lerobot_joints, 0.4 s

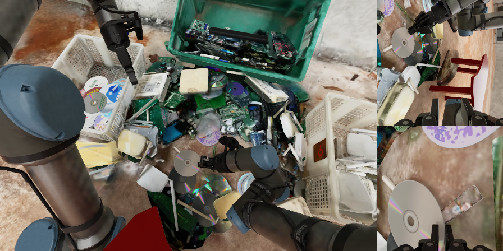R joints -38 -116 -139 15 112 59, 332 -10 19, 1 59 -81, -1 -81 -59, 9. L joints -78 -123 -57 -149 71 78, 492 259 324, -72 -51 -47, -38 -27 88, 30. Camera 154 11 773, 42 8 -90, 19 -98 0
{"right_j1.pos": -37.6, "right_j2.pos": -116.2, "right_j3.pos": -138.9, "right_j4.pos": 15.3, "right_j5.pos": 112.0, "right_j6.pos": 58.7, "right_grip.pos": 11, "left_j1.pos": -78.5, "left_j2.pos": -122.8, "left_j3.pos": -57.4, "left_j4.pos": -149.1, "left_j5.pos": 70.9, "left_j6.pos": 77.9, "left_grip.pos": 34}

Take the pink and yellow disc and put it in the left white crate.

{"right_j1.pos": -38.1, "right_j2.pos": -111.4, "right_j3.pos": -139.2, "right_j4.pos": 10.7, "right_j5.pos": 112.3, "right_j6.pos": 58.3, "right_grip.pos": 0, "left_j1.pos": -78.5, "left_j2.pos": -122.8, "left_j3.pos": -57.4, "left_j4.pos": -149.1, "left_j5.pos": 70.9, "left_j6.pos": 77.9, "left_grip.pos": 34}
